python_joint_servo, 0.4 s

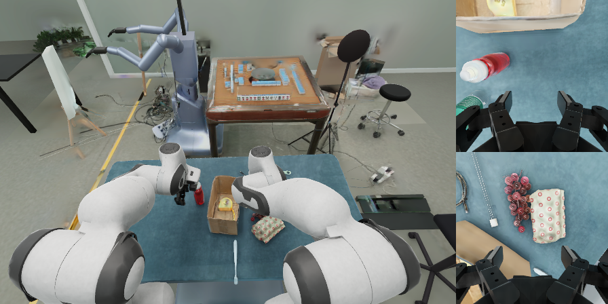R joints 12 -12 2 -146 -4 133 27, 423 -156 201, 1 -5 -100, -83 -56 3, 78. L joints 11 -13 -21 -145 -4 136 44, 448 179 209, 5 2 -100, -99 10 -5, 60. Camera -117 -55 1086, 69 4 -72, 2 -100 -3
right.servo_j([0.203, -0.216, 0.037, -2.551, -0.062, 2.328, 0.466])
right.gripper.move(0.078)
left.servo_j([0.196, -0.220, -0.363, -2.525, -0.072, 2.366, 0.776])
left.gripper.move(0.060)

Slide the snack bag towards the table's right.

right.servo_j([0.199, -0.185, -0.025, -2.694, -0.010, 2.510, 0.289])
left.servo_j([0.213, -0.008, -0.388, -2.287, -0.001, 2.281, 0.587])
